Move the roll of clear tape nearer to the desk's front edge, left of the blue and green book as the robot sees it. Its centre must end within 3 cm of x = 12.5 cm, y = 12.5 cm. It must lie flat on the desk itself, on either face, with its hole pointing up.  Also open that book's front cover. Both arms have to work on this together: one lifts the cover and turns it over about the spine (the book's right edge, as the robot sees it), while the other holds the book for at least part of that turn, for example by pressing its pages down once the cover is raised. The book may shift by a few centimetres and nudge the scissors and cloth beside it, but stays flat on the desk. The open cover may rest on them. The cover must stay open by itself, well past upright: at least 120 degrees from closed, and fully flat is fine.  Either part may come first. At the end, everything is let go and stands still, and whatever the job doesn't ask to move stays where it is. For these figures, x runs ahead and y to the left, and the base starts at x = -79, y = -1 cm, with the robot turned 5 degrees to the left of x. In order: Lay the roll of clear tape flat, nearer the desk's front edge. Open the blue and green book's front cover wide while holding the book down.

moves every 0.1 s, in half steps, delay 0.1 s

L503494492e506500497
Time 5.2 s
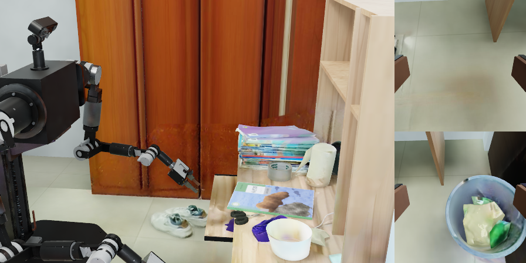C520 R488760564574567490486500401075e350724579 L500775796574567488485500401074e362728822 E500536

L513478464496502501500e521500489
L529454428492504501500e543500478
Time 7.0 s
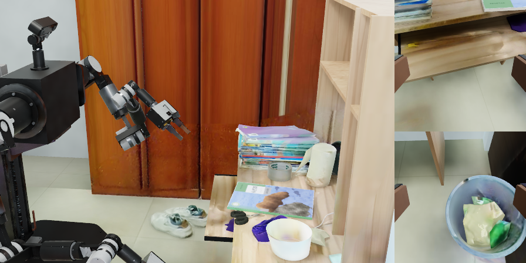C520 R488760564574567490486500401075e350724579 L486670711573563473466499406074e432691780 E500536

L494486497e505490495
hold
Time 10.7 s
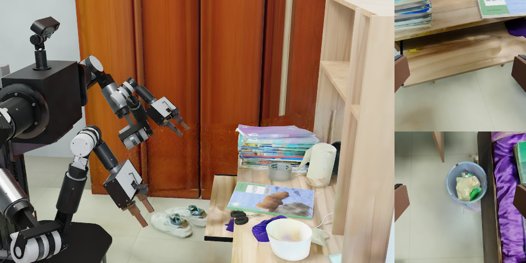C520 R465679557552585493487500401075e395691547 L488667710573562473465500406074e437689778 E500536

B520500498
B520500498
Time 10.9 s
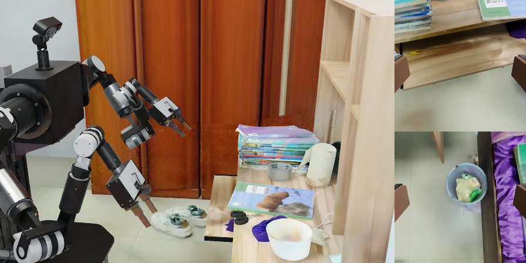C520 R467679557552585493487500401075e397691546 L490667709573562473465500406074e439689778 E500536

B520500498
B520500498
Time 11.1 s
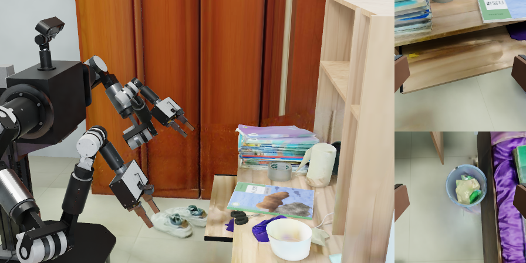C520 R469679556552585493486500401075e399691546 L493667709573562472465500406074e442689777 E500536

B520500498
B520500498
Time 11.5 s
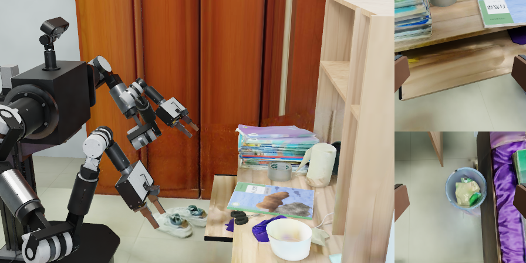C520 R473679555552585493486500401075e403691545 L497667708573562472465500406074e447689776 E500536

B520500498
B520500498
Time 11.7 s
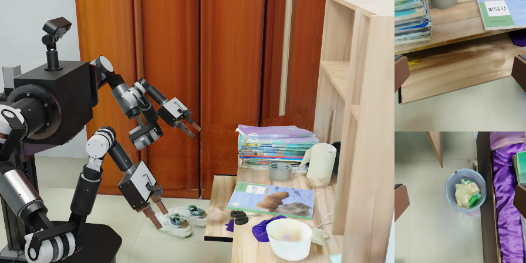C520 R475679555552585493486500401075e405691545 L500667707573562472465500406074e449689776 E500536

B520500498
B520500498
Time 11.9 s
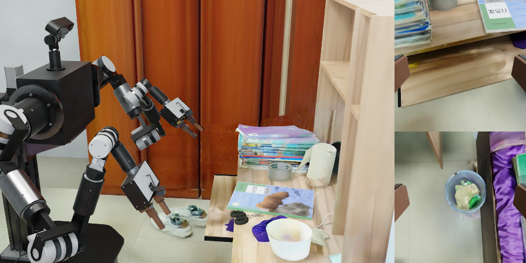C520 R477679554552585493486500401075e407691544 L502667706573562472464500407074e452689775 E500536

B520500498
B520500498
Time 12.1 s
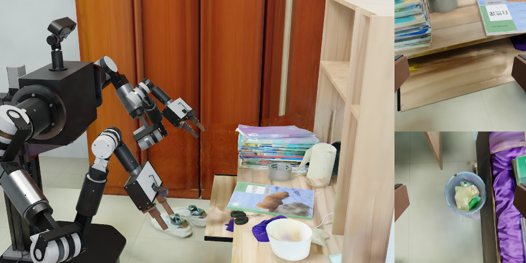C520 R480679554552585493486500401075e409691544 L505667706573562472464500407074e454689775 E500536

B520500498
B520500498
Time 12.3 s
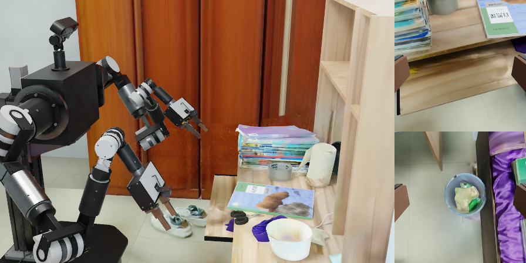C520 R482679553551585492485500401075e412691543 L507667705573562472464500407074e457689774 E500536

B520499498
B520499498
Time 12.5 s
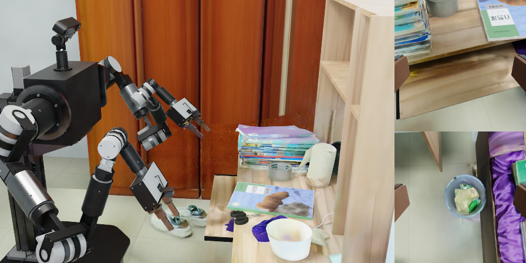C520 R484679553551585492485500401075e414691543 L509667705573562472464500407074e459689774 E500536

B520499498
B520499498
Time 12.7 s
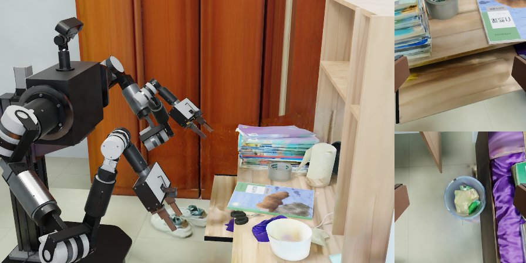C520 R486679552551585492485500401075e416691543 L512667704573562471464500407074e462689773 E500536

B520499498
B520499498
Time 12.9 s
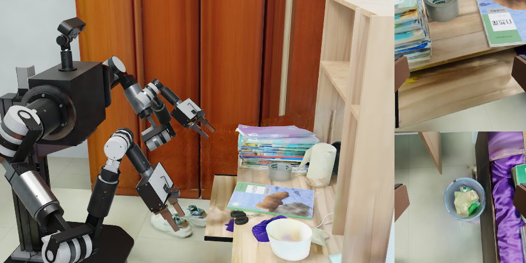C520 R488679551551585492485500401075e418691542 L514667704573562471464500407074e464689773 E500536

B520499498
B520499498
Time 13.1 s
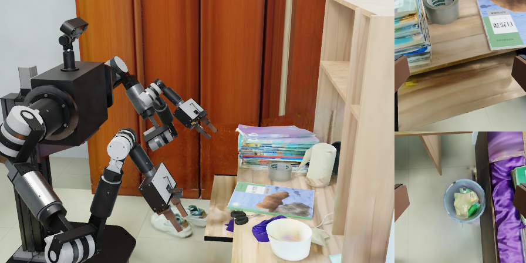C520 R490679551551585492485500401075e420691542 L516667703573562471464500407074e467689772 E500536

B520499498
B520499498
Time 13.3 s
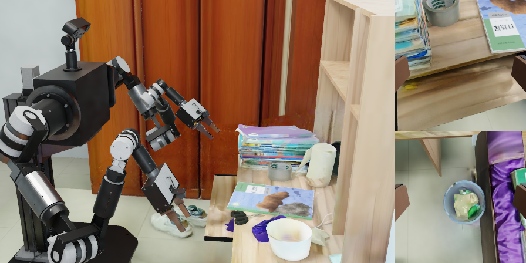C520 R492679550551585492485500401075e422691541 L519667702573562471463500407074e469689772 E500536

B520499498
B520498498
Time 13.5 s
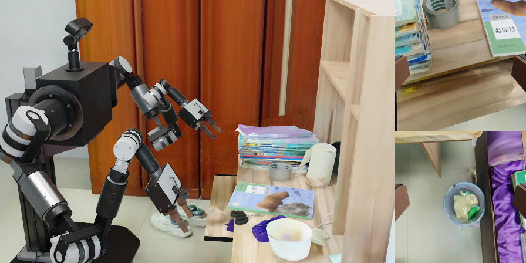C520 R495679550551585492485500401075e424691541 L521667702573562471463500407074e472689771 E500536

B520498498
B520498498
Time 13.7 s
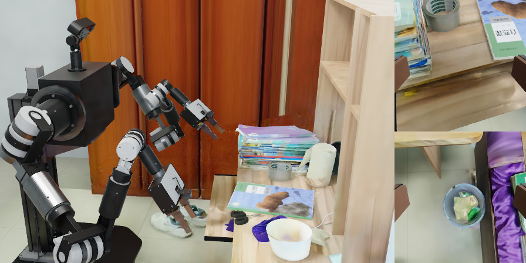C520 R497679549551585492484500401075e426691540 L524667701573562471463500407074e474689771 E500536

B520498498
B520499498
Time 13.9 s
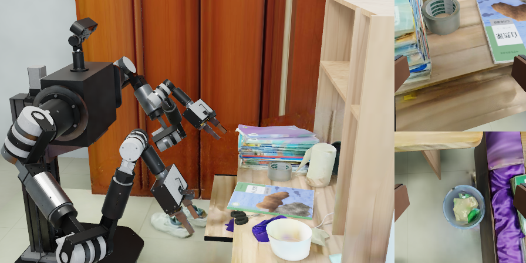C520 R499679549551585492484500401075e428691540 L526667700573562471463500407074e477689770 E500536

B520499498
B520499498
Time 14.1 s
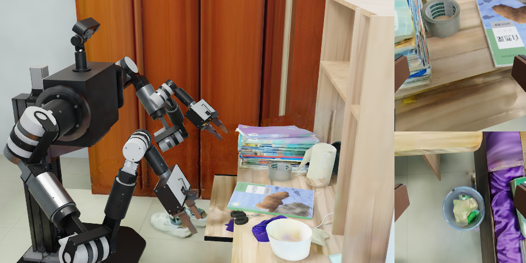C520 R501679548551585492484500401075e431691539 L528667700573562471463500407074e479689769 E500536

B520499498
B521499498
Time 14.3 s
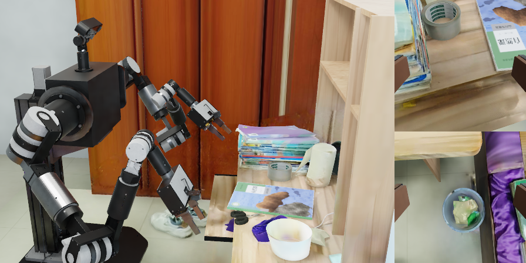C520 R503679547551585492484500401075e433691539 L531667699572562471463500407074e482689769 E500536

B521498498
B521498498
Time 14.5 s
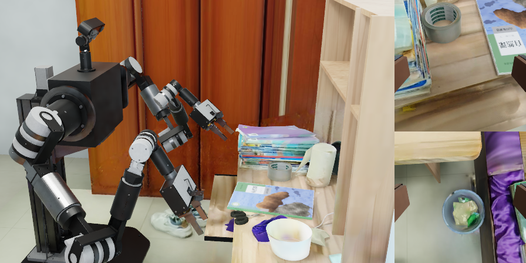C520 R505679547551585492484500401075e435691538 L533667699572562470462500407074e484689768 E500536

B520498498
B520498498
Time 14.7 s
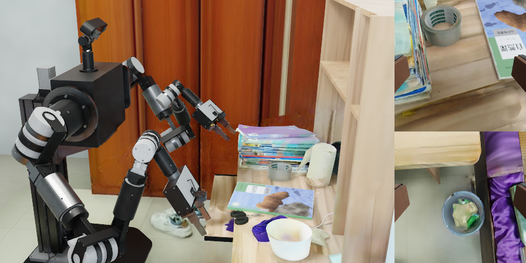C520 R507679546551585491484500401075e437691538 L536667698572562470462500407074e487689768 E500536

B520499498
B520499498
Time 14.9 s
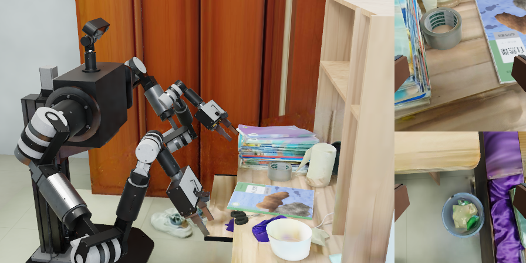C520 R510679546551585491483500401075e439691537 L538667697572562470462500407074e489689767 E500536

B515499498
B510499499
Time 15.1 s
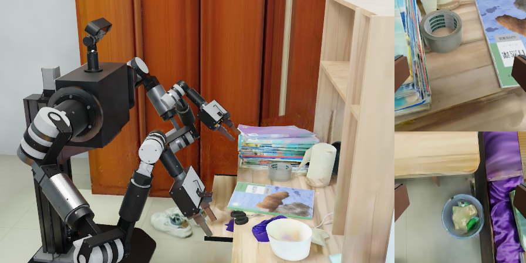C520 R512679545551585491483500401075e441691537 L540667697572562470462500407074e492689767 E500536

B506499499
hold
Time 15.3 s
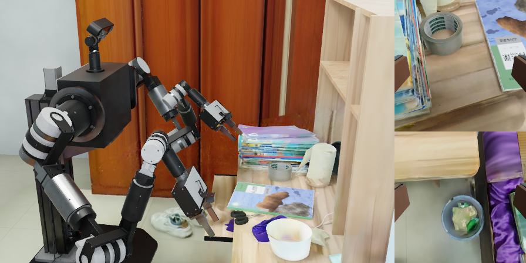C520 R513679545551585491483500401075e442691537 L541667696572562470462500408074e493689766 E500536

hold
hold
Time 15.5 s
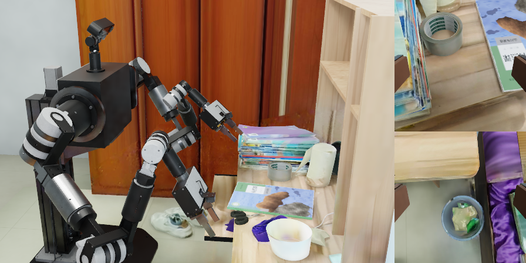C520 R513679545551585491483500401075e443691537 L542667696572562470462500408074e493689766 E500536

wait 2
L505504495e502498500
L521510480504498501500e508488497
L543518464507496503500e517474493
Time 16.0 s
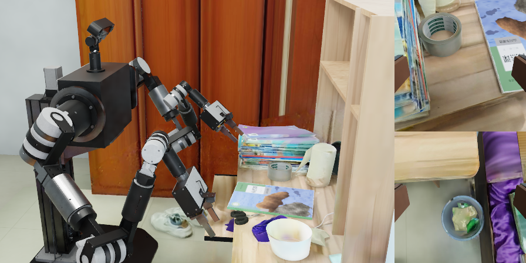C520 R513679545551585491483500401075e443691537 L543667695572563471462500408074e494688766 E500536

L561526455507496505500e523466494
L575536454507494507500e528460495
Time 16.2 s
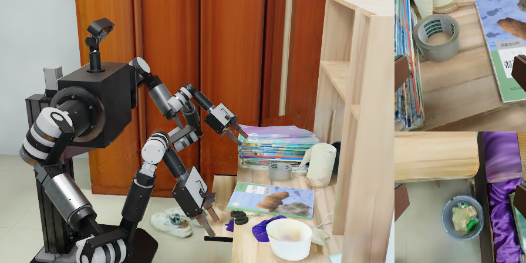C520 R513679545551585491483500401075e443691537 L549670690572564473463502407074e496685765 E500536

L586544459506492509500e530452495
L592548466504490511500e529450493
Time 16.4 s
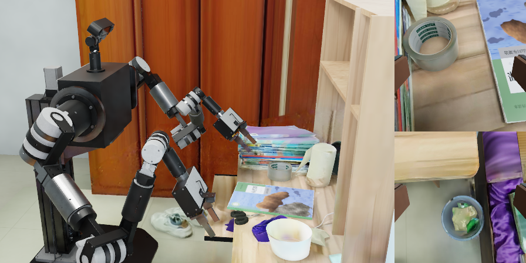C520 R513679544551585491483500401075e443691536 L557675685570567476465503406074e499680765 E500536

L590548478502488514500e527448491
L583546490502486514500e525450492
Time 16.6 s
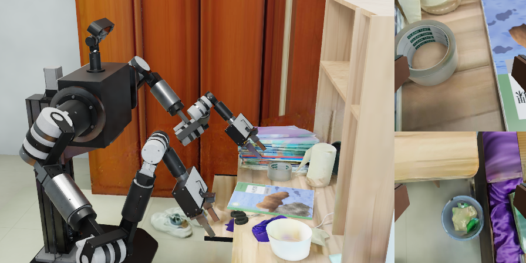C520 R513679544551585491483500401075e443691536 L567680681567571480469503405074e502675764 E500536

L571538498500486512500e519458493
L553528503497490509500e513470496
